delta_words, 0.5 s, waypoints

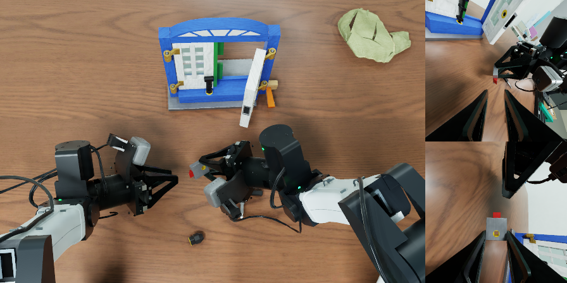R -9 837 252, -85 47 25, -26 -78 57, 32. L -84 814 223, 86 40 33, 52 -62 -60, 25. Camera 901, 0 94 34, 100 0 0

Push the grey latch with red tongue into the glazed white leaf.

R near 2 ccw 1 close 32 L right 7 down 6 near 2 tipaway 0 close 1
